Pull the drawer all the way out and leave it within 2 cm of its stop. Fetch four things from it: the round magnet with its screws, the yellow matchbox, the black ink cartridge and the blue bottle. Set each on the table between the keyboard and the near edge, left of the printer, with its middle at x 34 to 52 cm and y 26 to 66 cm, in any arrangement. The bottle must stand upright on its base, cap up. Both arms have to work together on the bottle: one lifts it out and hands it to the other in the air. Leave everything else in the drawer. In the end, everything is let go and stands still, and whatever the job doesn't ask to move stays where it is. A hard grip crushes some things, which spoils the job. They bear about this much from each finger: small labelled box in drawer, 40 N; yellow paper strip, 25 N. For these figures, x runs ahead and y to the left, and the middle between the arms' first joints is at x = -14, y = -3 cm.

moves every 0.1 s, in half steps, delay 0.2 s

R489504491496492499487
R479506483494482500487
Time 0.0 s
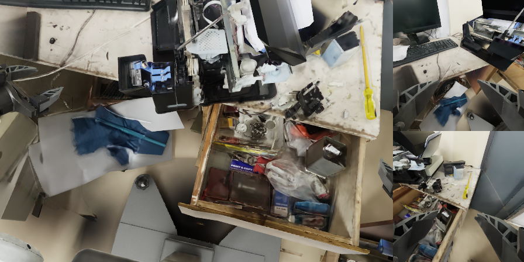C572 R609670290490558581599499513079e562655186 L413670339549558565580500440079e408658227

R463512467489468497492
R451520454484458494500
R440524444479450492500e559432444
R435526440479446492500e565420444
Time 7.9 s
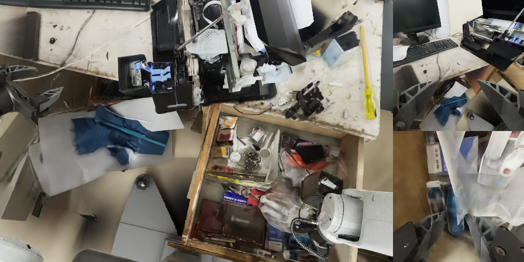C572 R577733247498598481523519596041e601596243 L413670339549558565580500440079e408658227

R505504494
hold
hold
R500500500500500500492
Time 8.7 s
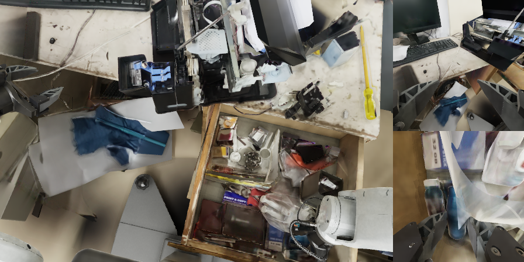C572 R578735246499598480522519596032e596596251 L413670339549558565580500440079e408658227

R502498499500498500484
R500498500500500500492
R500500500500500500492
R499500498500500500492
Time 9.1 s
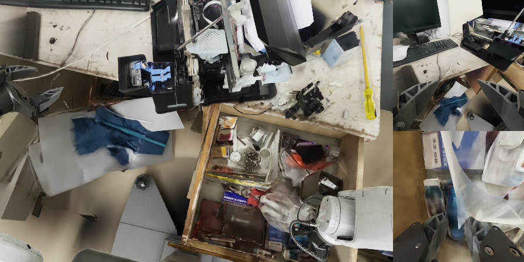C572 R578735246499598481522519596026e596595252 L413670339549558565580500440079e408658227

hold
hold
hold
hold
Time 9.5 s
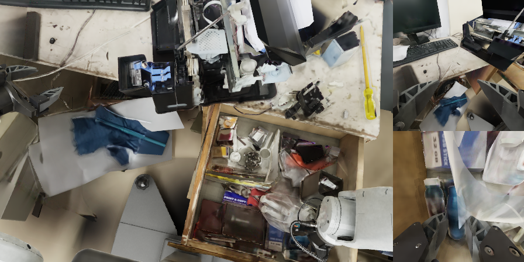C572 R578735246499598480522519596026e596595252 L413670339549558565580500440079e408658227

R499486502 L508498493500500500479
R500472506 L515496485500502500479
R502462508 L526496476502506499487e491490467
R505460509 L535496471501510498500e487486462
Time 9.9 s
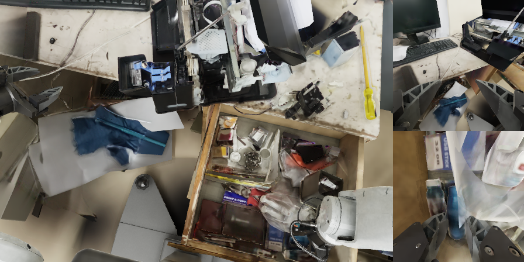C572 R578734246499598481522519596026e596594252 L414669338549558565580500440065e408658226

R502460506 L551500460502518499500
R499462504501500502490e500462494 L563494457505524496500
R494464495502500506490 L573494452505530494500
R490464488504500507490 L577496451507534494500e474476468
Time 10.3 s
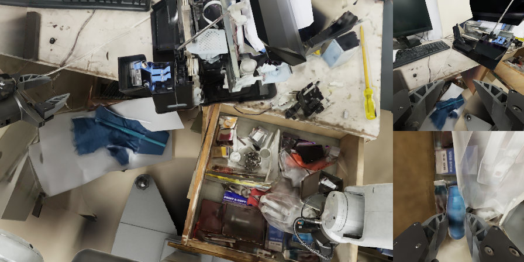C572 R578726247499598481522519596026e597587249 L422668332556556561574500433058e407656220

R478448475506500513490 L581496450506534492500e464470469
R468434470507502519490 L577502449503534495500
R464428475509502523490 L579498450502534493500
R463426481511502524490 L582496451502532493500
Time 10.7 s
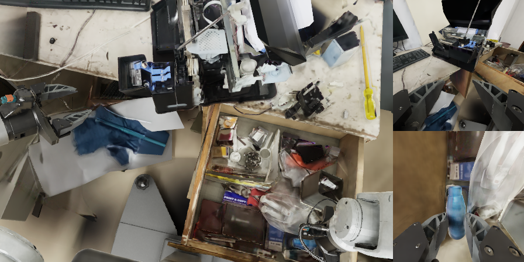C572 R574717243491598483520518596026e598578244 L438667323572550549557500417058e404652215

R462424497512504526490e502436427 L582496453502530493500e469476492
R459424510512504528490e495442431 L584494453504530493500e461472495
R452428556516504533490 L581502448501532496500
R448430588517504537490 L583498449500532494500
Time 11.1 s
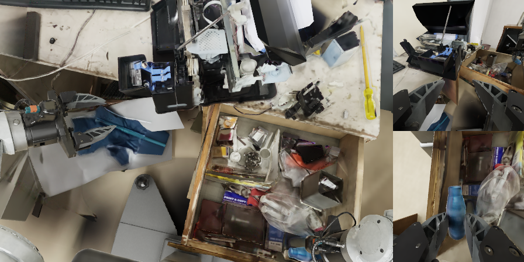C572 R565702240472596490518516597026e599566231 L454665314583544534537500407058e401650214

R454444622518504534490 L584494453502532491500
R456458637518502532490 L585494455503534489500e473490535
R449470642516502533490e530574502 L585494455501536489500e466488547
R444476637514504533490e525580520 L582502453500536492500
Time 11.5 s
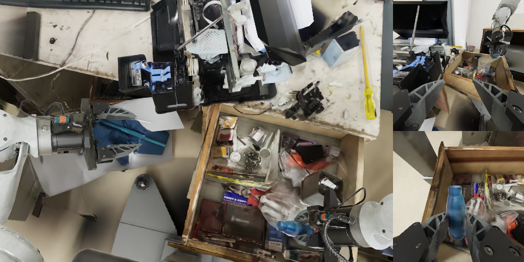C572 R554689258448586500518511598026e600563225 L470664304591539515516500401058e398649217

R424474620516508541490 L583500457500534492500
R407474602518508547490 L583500457500534492500e495508568
R390472551516508549490 L577502463500530492500e496506566
R377468515516508549490 L572506467498526494500
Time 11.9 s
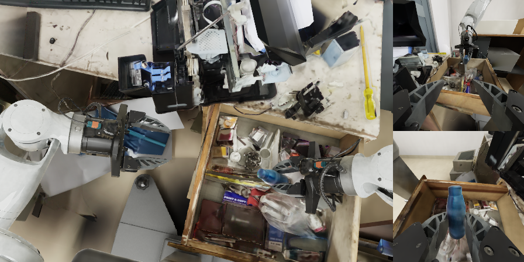C572 R540682284427567512519504598026e604576229 L487664295594533492492500400058e395649227

R385470485510506541490 L561508474499518496500
R400474479506504529490 L555508480499512496500
R427482484505502517490 L544510485e510506520
R447486490501500510490 L537510489e504502515
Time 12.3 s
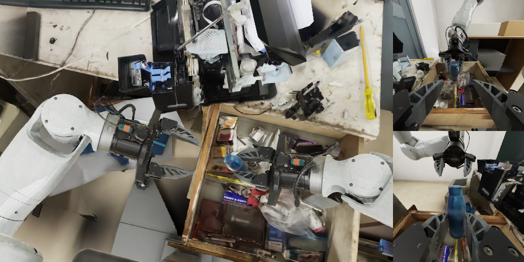C572 R518676288411540523525500597025e603585236 L500665289593530477476501403058e396652237

R474492497e488490531 L530512489
R491496498e486482529 L531510491
L525508493
L521506494
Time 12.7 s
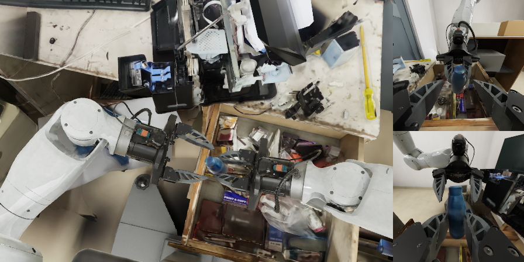C572 R509673287409534524525500597025e602586240 L507667287593529476475500403058e398653240

L512506497
Re495494510 L506502498
Re495494510
hold
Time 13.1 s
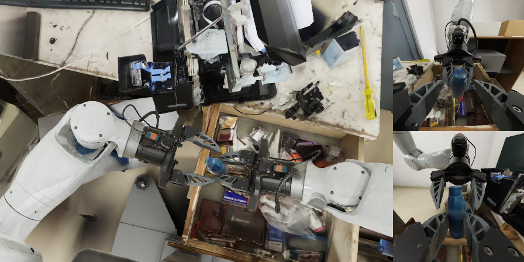C572 R509673287409534524525500597025e601585241 L510668286593529476475500403058e400654240

hold
hold
L501500498500498500460
L501500496500498500460
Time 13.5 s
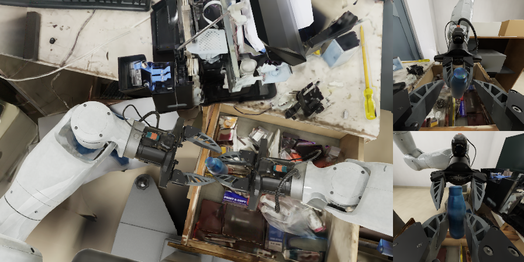C572 R509673287409534523525500597025e601584242 L511668286593529476475500403058e400654240

L500498494500500500460
L499498498500500500472
L500498500500500500475
L500498500500500500475
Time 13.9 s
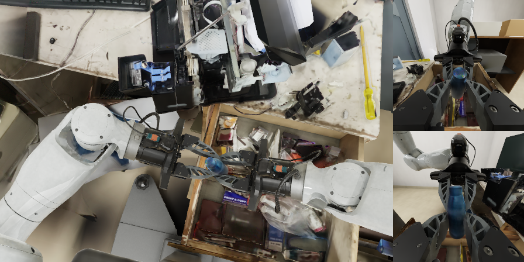C572 R509673286409534523525500597025e601584242 L511668286593529477475500403025e400654239

R501500502500500500531 L499498498500500500475
R501500502500500500531
R519494494502500499523 L481492506
R537488491502500499506 L462488511
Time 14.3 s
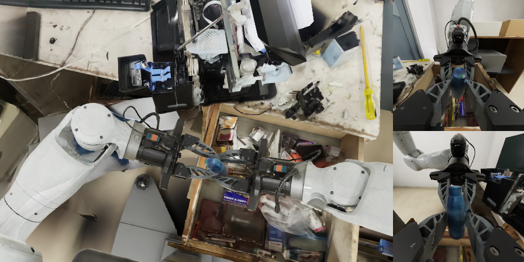C572 R509673286409534523525500597041e601584242 L511668285593529476475500403025e400654239

R564480484e519478443 L428484525502492501490
R584472480e524478418 L404482534501486504490
R599474484499506496500 L381490551502474508490
R604478487500508494500 L372494562503464510490
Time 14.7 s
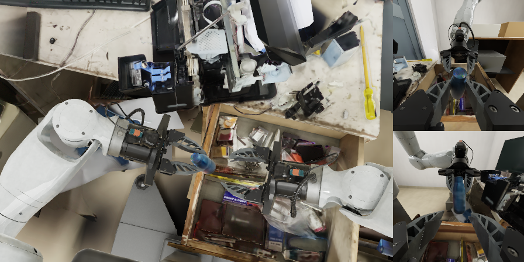C572 R517670283409534522524500597055e603582234 L501665288593529479478500402025e395650236

R606484486500510494500 L369498567501458510490
R606486486500512494500e504498407 L370498569501456510490
R604490485500514492500e498484434 L372500575501456510490
R605494488500516492500 L373502580498458509490
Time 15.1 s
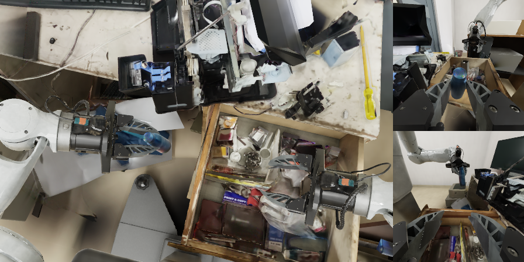C572 R537666278411537526528501596055e606578217 L476664300594535502502500400025e387642225

R608498483497514490500 L377502587498458509490
R608502479497512488500 L380502591498460509490
R600502477497512490500e493484477 L389500599496462507490
R594502479495512491500e497496468 L394498608496462507490
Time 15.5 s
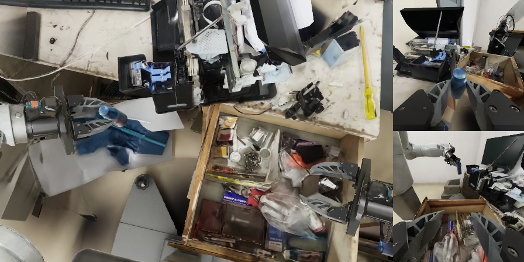C572 R558665275415541534537500593055e605573209 L452664316587541528531500405025e387640220

R571500488496510495500 L404496615498462507490
R552500491498506494500 L412496619498462507490
R525502493 L423498624498464507490
R509502495e501512481 L433502628497466505490
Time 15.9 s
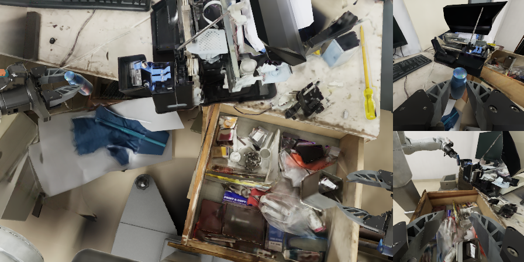C572 R574665272420546539543500590055e604571205 L431664338574546549555500417025e385640227

Re502516477 L442506631495464506490
L447508632495464506490
L453512634495464504490
R501504498 L456518636493464504490
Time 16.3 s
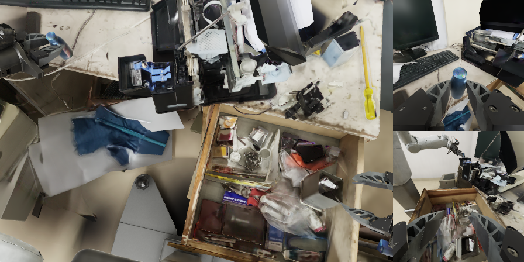C572 R576665272421547539544499590055e604572203 L417665364557551565575500434025e385641243

L466530626493466504490
L472538618494466502490e561510597
Re501512483 L484548588496474501490e557510575
Re501514481 L492546565498482499490
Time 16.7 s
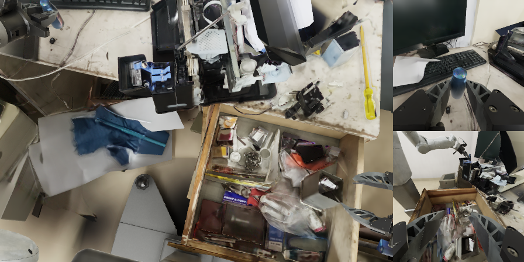C572 R576665272421547539544500590055e604572203 L408670390536556575590501456025e392641262

L494546535498490501490
L498544515
L497534505
L498526501
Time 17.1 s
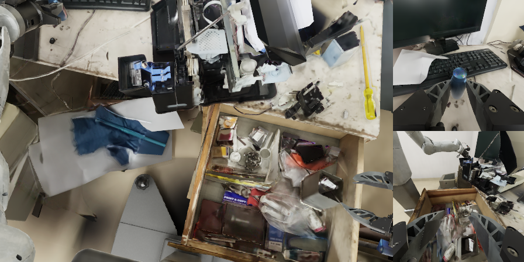C572 R576665272421547539544499590055e604573201 L406679401528557578594500466025e400643272

L501518502
L500518500
L498512501
Re501508489 L499510498
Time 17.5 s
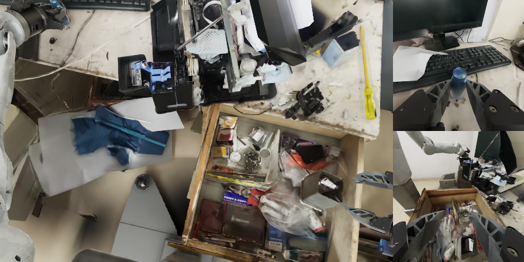C572 R576665272421547539544499590055e604574200 L406684402528557578594500466025e401643272

Re499506490 L499510498
L499510498
L499510498
L501508496
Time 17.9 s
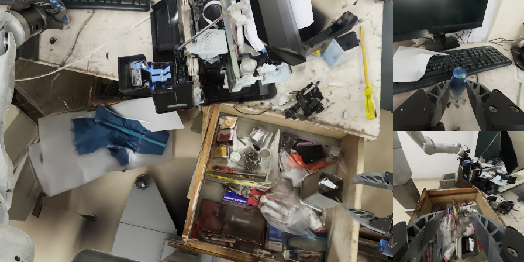C572 R576665271421547539544500590055e604574199 L406684402528556578594500466024e401643273

L501508496
L501508496
L499508496
L499508496
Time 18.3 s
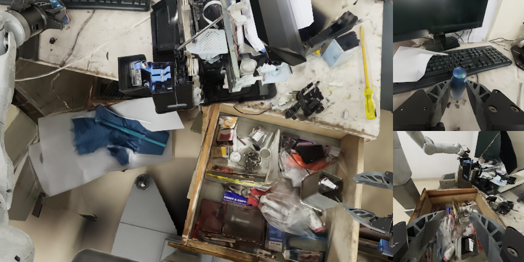C572 R576665272421547539544499590055e604574199 L406684402527556578594501466024e401643273

L501508498
L499508498498500499540
L499506496498500499540
L496492485498500501538
L493472477502500499519
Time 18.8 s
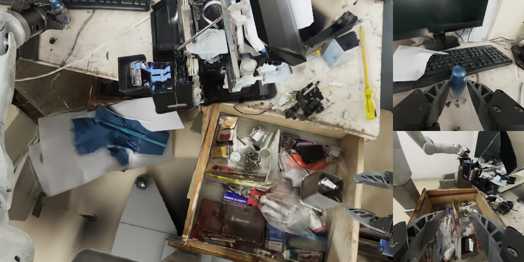C572 R576665272421547539544499590055e604575199 L406685402527557577594500467040e401643272

L485454456502500501505
L486450435
L513456409497506503500
L542472386491512505500
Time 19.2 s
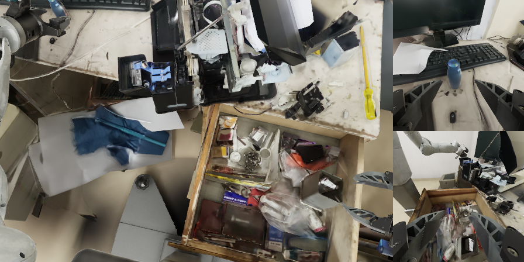C572 R576665272421547539544499590055e604575199 L405682394527559576594500466068e398645265

L563484378488516508500
L569492378488518508500
L571492378488518508500
L568494374488518508500
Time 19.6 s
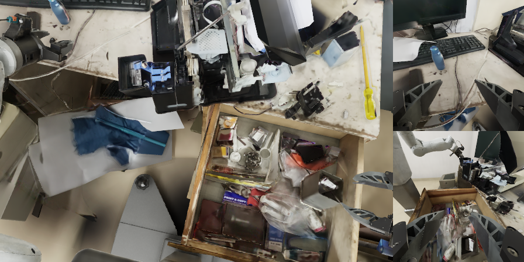C572 R576665272421547539544499590055e604575199 L413679371531566568591500459068e392647248

L567490372488516508500
L567492370488516508500
L576494380490516507500
L584500386488516510500
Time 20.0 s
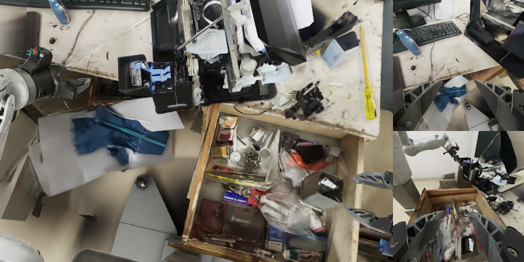C572 R576665272421547539544499590055e604575199 L427680345534575557586499449068e388644233

L599508396487518512500e432410509
L613514403487520512500e449430546
L626514416489520512500
L635510426488520510500
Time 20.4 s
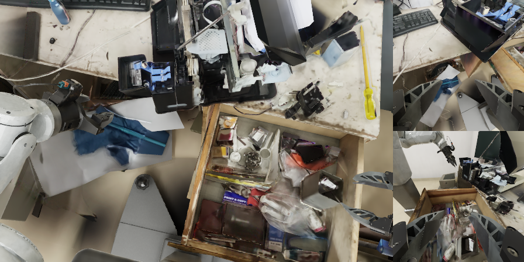C572 R576665272421547539544499590055e604575199 L444681324534582547581500442068e379632229

L640504439490520507500e526524632
L641500449492518509500e556548638
L646498458494518508500
L655498461494520508500
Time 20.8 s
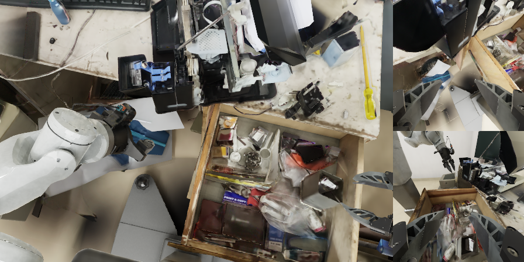C572 R576665272421547539544499590055e604575199 L469684309531588535575500434068e381632248

L656502472494518508500e643560619
L649508482492516509500e633498643
L638528496493516510500
L627546509496516514500
